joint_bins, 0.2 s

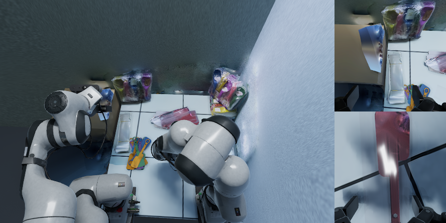R joints -86 -12 132 -163 47 169 116, 282 -70 7, 1 -1 -100, -90 43 -1, 90. L joints 4 -64 6 -160 3 124 7, 350 314 404, 49 1 -87, -1 -100 -2, 90. Camera -130 -21 1143, 53 0 -85, -1 -100 -1

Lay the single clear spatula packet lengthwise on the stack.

122 125 136 129 135 129 122 255 128 128 128 128 128 128 128 255
